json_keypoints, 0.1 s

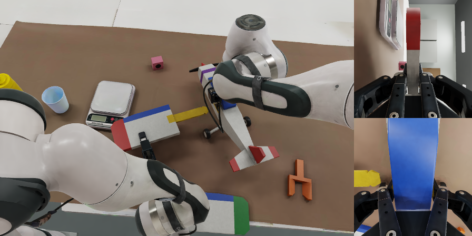R 503 -126 103, 0 0 -100, 41 -91 0, 57. L 349 139 86, 91 42 -2, 1 1 100, 17. Camera -4 8 856, 49 3 -87, 9 -100 2
{"right": {"points": [502.7, -126.3, 222.6, 486.7, -90.5, 102.8, 518.4, -161.1, 102.5]}, "left": {"points": [240.0, 88.6, 88.5, 349.3, 138.8, 104.8, 348.8, 138.3, 68.0]}}

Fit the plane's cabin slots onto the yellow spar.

{"right": {"points": [501.9, -126.1, 223.5, 493.9, -109.3, 103.6, 508.9, -142.7, 103.5]}, "left": {"points": [242.7, 81.8, 89.2, 352.2, 131.1, 98.7, 352.0, 131.2, 78.7]}}
